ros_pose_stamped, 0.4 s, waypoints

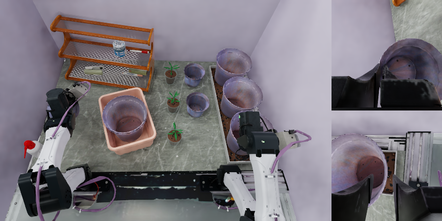R 94 -421 224, 18 -80 -57, -98 -10 -17, 34. L 327 435 188, 85 35 -39, -12 -60 -79, 5. Camera -179 -3 950, 51 -4 -86, -1 -100 4
right_pose: {position: {x: 0.0939, y: -0.4208, z: 0.2243}, orientation: {x: 0.631, y: -0.621, z: 0.390, w: 0.251}}
right_gripper: {position: 0.0336}
left_pose: {position: {x: 0.3270, y: 0.4350, z: 0.1876}, orientation: {x: -0.791, y: 0.267, z: -0.416, w: 0.360}}
left_gripper: {position: 0.0052}

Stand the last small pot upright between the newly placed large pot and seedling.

right_pose: {position: {x: 0.0926, y: -0.4216, z: 0.2252}, orientation: {x: 0.629, y: -0.622, z: 0.391, w: 0.253}}
right_gripper: {position: 0.0338}
left_pose: {position: {x: 0.3227, y: 0.4365, z: 0.1893}, orientation: {x: -0.792, y: 0.267, z: -0.410, w: 0.365}}
left_gripper: {position: 0.0000}
